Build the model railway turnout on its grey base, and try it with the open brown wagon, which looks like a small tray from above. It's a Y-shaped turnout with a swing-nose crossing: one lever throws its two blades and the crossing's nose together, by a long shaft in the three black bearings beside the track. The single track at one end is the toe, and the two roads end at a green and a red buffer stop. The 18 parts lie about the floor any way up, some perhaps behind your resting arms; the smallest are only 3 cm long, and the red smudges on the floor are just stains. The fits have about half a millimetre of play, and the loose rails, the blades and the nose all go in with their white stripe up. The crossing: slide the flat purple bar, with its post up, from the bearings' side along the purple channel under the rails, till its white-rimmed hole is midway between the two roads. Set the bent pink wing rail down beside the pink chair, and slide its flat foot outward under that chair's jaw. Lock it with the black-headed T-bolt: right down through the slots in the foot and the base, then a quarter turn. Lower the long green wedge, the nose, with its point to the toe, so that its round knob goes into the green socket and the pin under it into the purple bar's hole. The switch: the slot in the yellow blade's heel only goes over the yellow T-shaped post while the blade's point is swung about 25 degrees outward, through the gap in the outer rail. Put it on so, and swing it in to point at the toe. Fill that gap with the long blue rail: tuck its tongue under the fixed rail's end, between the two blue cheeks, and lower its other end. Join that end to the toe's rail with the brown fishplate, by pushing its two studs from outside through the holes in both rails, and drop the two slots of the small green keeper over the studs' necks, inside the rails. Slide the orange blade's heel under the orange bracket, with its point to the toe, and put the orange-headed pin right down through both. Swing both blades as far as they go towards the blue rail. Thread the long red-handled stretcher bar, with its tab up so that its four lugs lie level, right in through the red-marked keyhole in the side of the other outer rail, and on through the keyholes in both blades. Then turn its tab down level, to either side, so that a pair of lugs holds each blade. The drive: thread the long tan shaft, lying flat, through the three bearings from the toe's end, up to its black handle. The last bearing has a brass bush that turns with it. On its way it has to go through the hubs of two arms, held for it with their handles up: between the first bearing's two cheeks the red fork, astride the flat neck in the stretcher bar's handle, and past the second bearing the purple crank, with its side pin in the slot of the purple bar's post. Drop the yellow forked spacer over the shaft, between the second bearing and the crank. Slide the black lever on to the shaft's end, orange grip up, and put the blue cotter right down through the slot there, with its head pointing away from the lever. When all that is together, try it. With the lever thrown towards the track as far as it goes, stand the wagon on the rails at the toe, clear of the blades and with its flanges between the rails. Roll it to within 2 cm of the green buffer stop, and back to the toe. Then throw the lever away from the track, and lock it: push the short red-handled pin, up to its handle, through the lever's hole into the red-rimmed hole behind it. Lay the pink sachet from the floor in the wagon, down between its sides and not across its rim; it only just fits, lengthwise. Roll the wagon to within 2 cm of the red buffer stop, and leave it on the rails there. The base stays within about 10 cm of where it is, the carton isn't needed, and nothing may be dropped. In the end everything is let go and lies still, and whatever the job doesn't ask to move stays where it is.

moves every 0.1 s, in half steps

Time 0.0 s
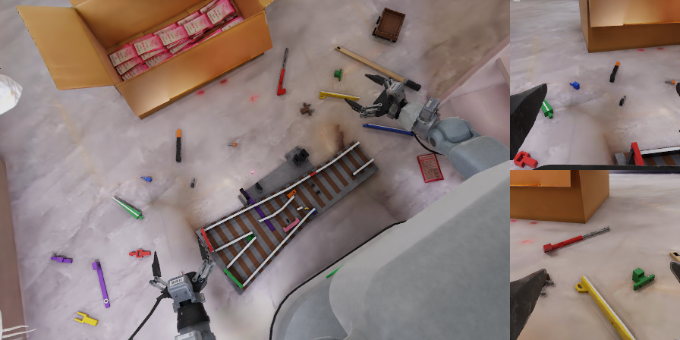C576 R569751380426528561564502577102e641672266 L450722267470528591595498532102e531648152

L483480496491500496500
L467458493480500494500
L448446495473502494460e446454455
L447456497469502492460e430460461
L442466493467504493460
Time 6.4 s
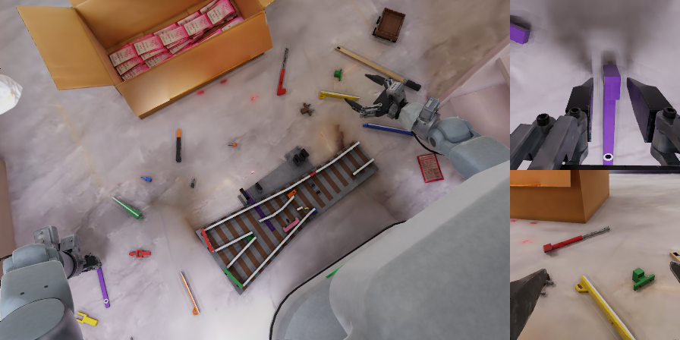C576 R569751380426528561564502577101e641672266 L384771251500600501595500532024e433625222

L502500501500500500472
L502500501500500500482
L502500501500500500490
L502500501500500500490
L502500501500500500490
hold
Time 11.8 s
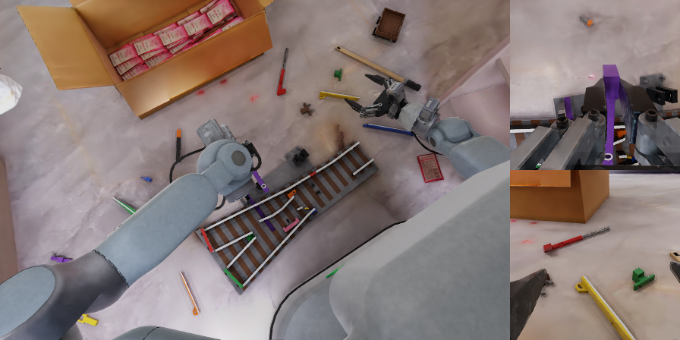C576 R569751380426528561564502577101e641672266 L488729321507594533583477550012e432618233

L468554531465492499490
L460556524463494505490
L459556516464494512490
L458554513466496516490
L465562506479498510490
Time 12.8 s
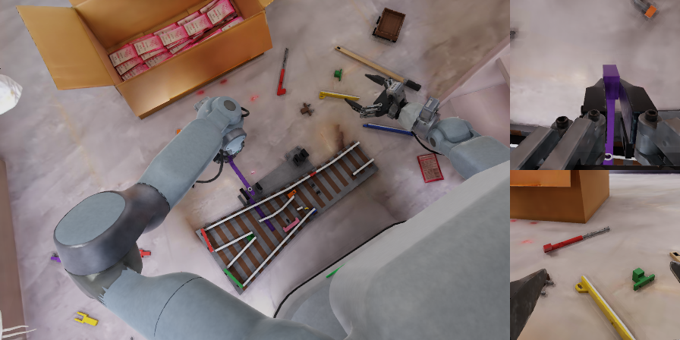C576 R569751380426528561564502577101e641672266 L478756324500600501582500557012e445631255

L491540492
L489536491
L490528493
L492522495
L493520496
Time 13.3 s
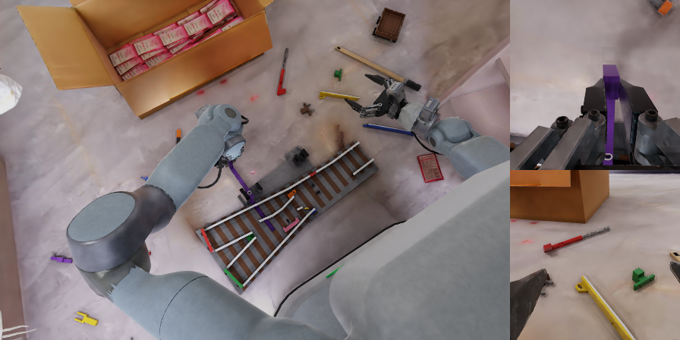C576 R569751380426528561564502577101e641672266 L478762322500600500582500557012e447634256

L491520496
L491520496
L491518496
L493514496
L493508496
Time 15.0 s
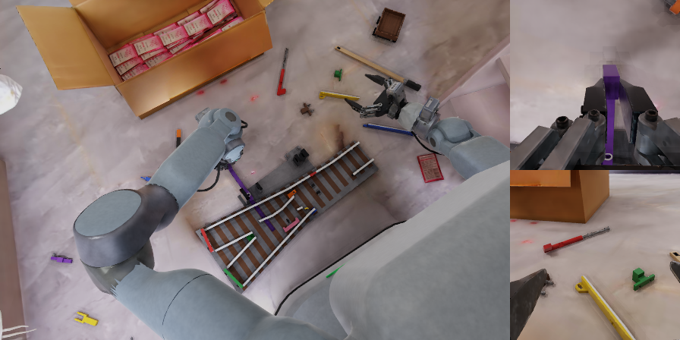C576 R569751380426528561564502577101e641672266 L477766322499600500582500557012e448635257

L496500499
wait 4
L496502499502498501490
L493502500
L497506498
L501512498
L501518496
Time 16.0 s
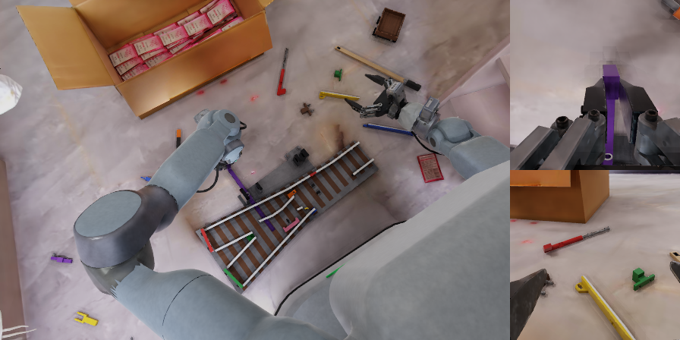C576 R569751380426528561564502577101e641672266 L476767322499600501581500558012e448635257

L501518496
L499512497
L498506499
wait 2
L502502497
L505502492
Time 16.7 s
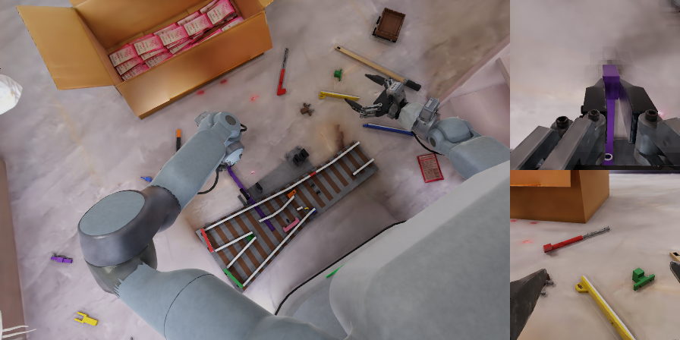C576 R569751380426528561564502577101e641672266 L476769322499600501581500558012e449636257

L508502488
L511502486
L510500485
L510500485
L510500485
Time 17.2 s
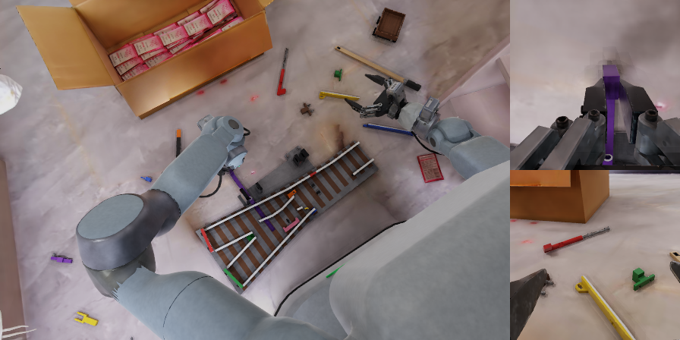C576 R569751380426528561564502577101e641672266 L478769319499600501581500558012e448636256

L513500484
L513500484
L513500484
L509500487
L509502487
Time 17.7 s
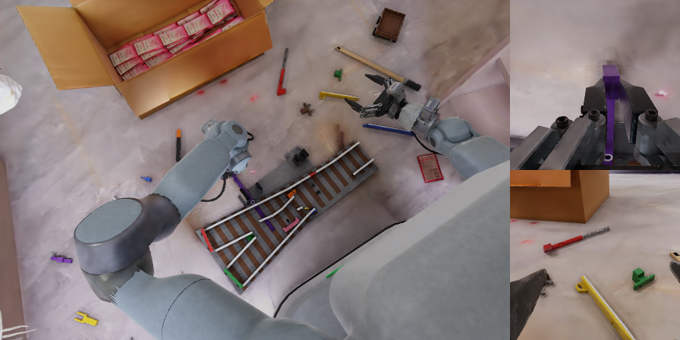C576 R569751380426528561564502577101e641672266 L480769317499600501581500558012e447637254

L509502487
L509502487
L507502490
L504500493
L504500493
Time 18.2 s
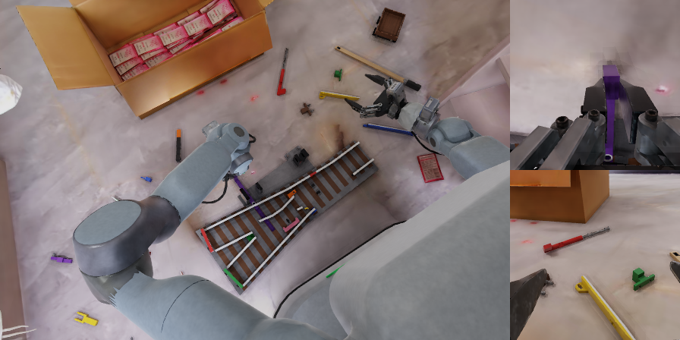C576 R569751380426528561564502577101e641672266 L481769315499600501581500558012e447637254

L504500493
L503500495
L502500497
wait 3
L501500498
L500500500
L500500500500500500514
L500500500500500500512
L500500500500500500510
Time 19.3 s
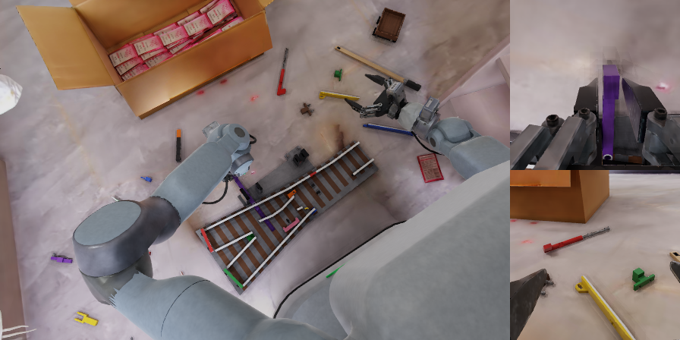C576 R569751380426528561564502577101e641672266 L481769315499600501581500558021e447637253

hold
L498500499
L498500499
L500500500
L502480501
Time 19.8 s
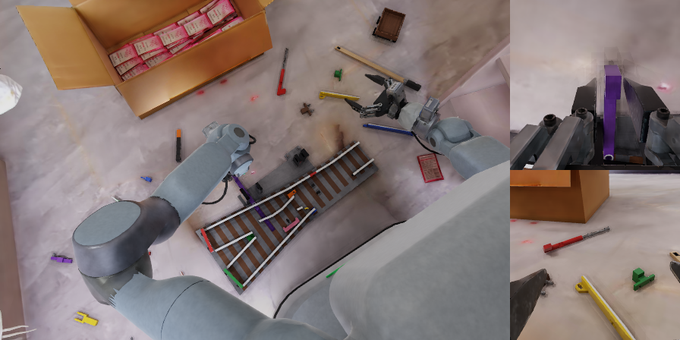C576 R569751380426528561564502577101e641672266 L481769314499600501581501558023e447636253

L502460501
L500448507
L502446511
L503466509
L503486507
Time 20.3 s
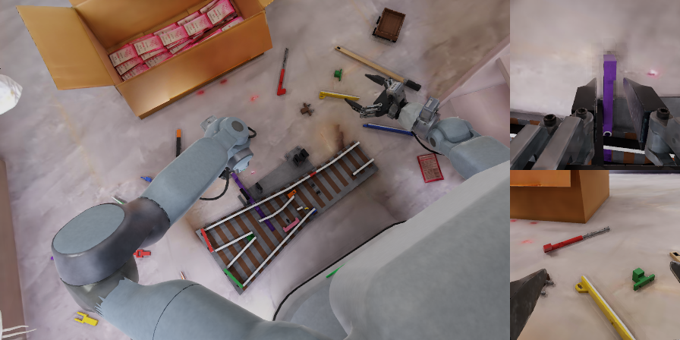C576 R569751380426528561564502577101e641672266 L481760315499600501582501558023e444632252

L501496503
L499498502
L499498504
L499498504
L499498504
L499498504
L499498504
L501498503
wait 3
L493490515493502515500
L485480526487506527500
L494492532489504521478
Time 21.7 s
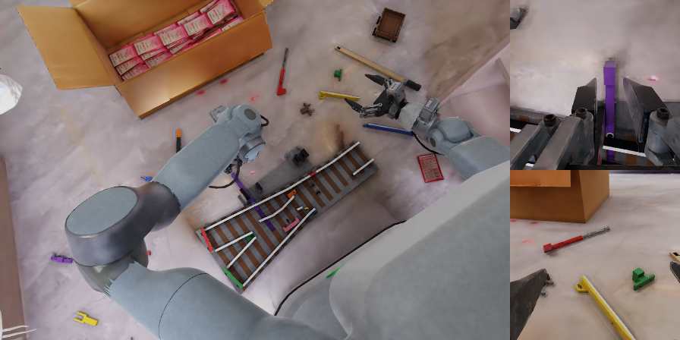C576 R569751380426528561564502577101e641672266 L481757318488599495582512556019e447632258

L489514514491498513478
L484524502491494511486
L491522499491496506500
L493518503493496507500
L490516501493496507500
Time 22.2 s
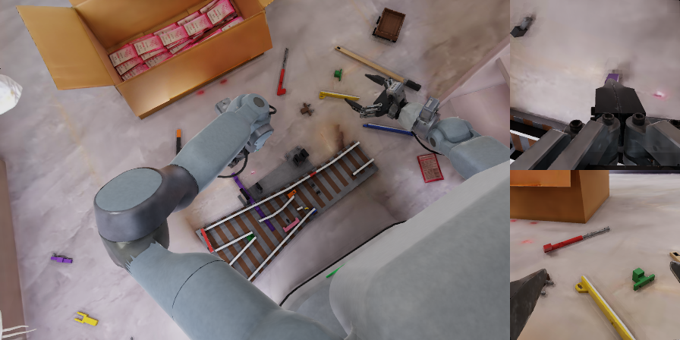C576 R569751380426528561564502577101e641672266 L479760320481598488579522557000e454635265

L496518502491498506500
L493514500494498506500
L494508498e510512499
L493506496
L497504498
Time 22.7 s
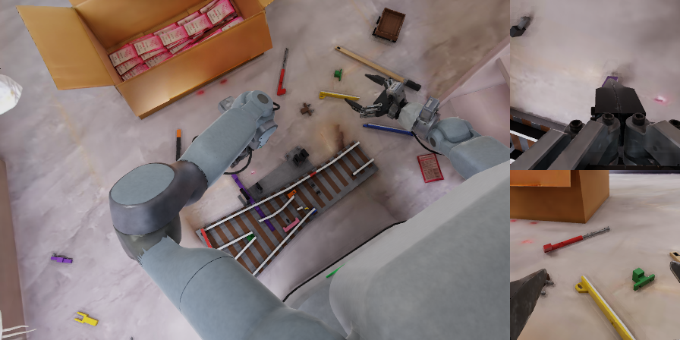C576 R569751380426528561564502577101e641672266 L479762320479597485578526557000e457637268

L496502499
L496502499
L496502499
hold
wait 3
L499514497
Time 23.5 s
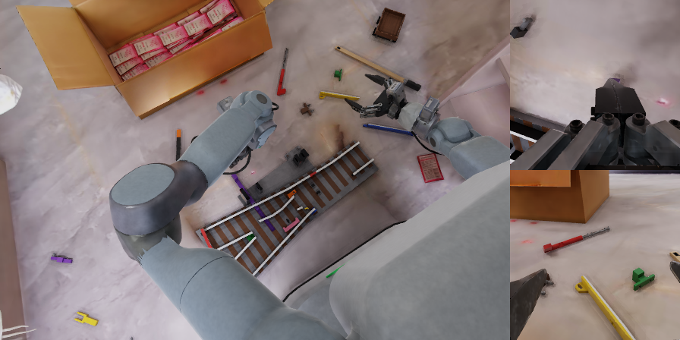C576 R569751380426528561564502577101e641672266 L478763320479597485578526557000e458638268

L499528497
L499536494
L496536495
L496522495
L498508496
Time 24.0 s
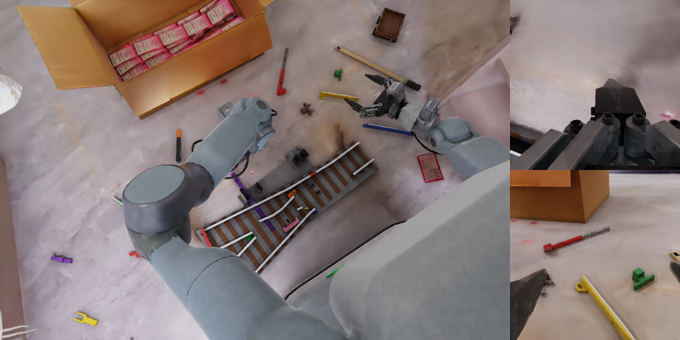C576 R569751380426528561564502577101e641672266 L478769319479597485578526557000e460641268

L503500495
L507500490
L513500484
L514502478e493512481
L515502477e494514480
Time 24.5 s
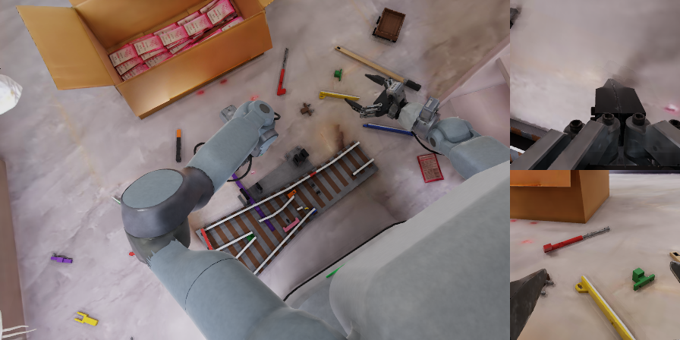C576 R569751380426528561564502577101e641672266 L479769317478596485578527557000e460642266

L522502476
L520498480
L519498481
L518500480
L519500479
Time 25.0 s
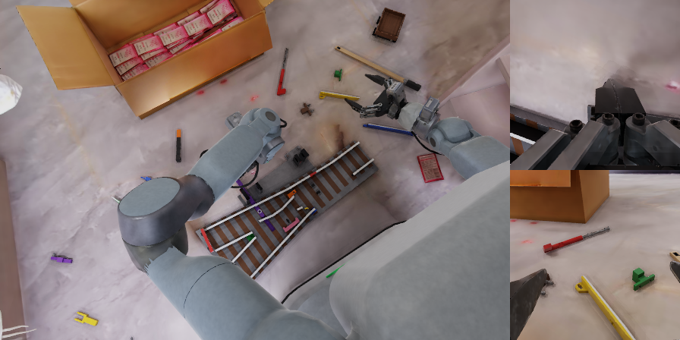C576 R569751380426528561564502577101e641672266 L483769313478596485577526558000e459643264

L515500477
L515500477
L517500478
L517502478
L517502478
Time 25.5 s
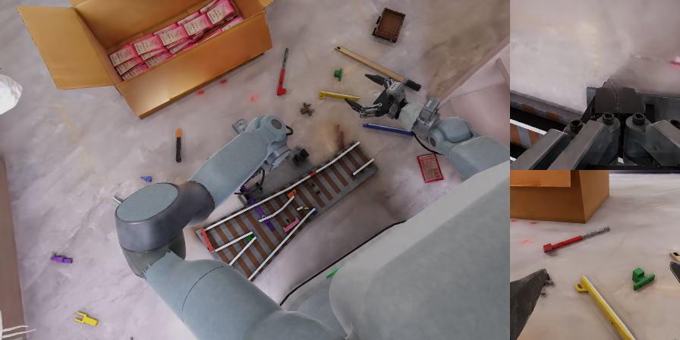C576 R569751380426528561564502577101e641672266 L486769308478597485577526558000e458644262

L515500477
L517500478
L515500477
L511500483
L507500490
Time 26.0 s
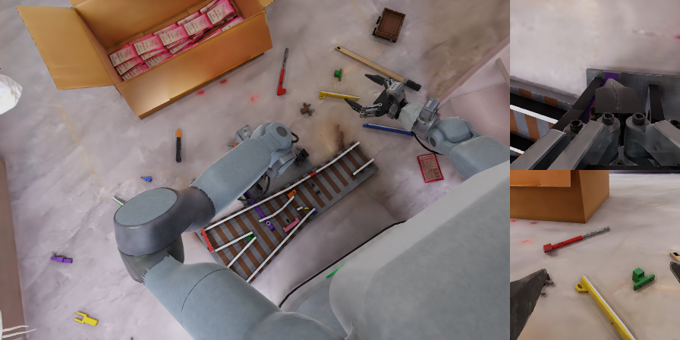C576 R569751380426528561564502577101e641672266 L489769304478597485578526557000e457644260

L503500495
L502500497
L502500497
L502500497
L498500499
L495500504
L497482505
L498464506
L505452508
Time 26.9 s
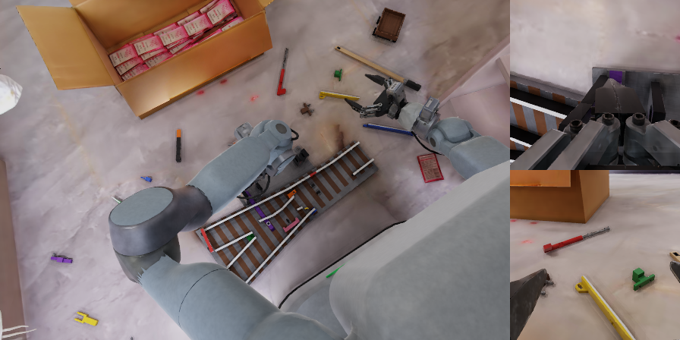C576 R569751380426528561564502577101e641672266 L488765305478596484578527557000e456643260

L508450505
L507470504e487476508
L505488503e495484508
hold
L504498501
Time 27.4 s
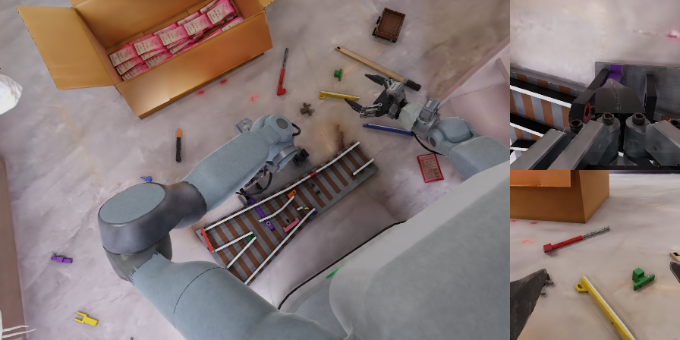C576 R569751380426528561564502577101e641672266 L489760305478596485578526557000e453639260

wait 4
L522472507503490488500
L539446513507480478500
L536438521512474477522
L535444516514472475522
L527450503512470477518
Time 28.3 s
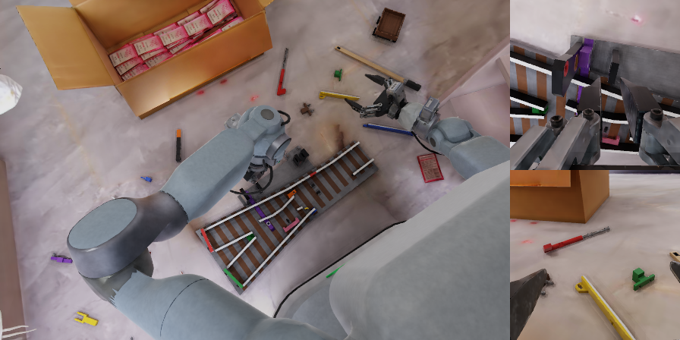C576 R569751380426528561564502577101e641672266 L497749308498599490568508573019e446636252

L516450501512468482506
L505454492511468483500
L494458484511466486500e475506410
L471464467510464492500e476508394
L466470454509464494500
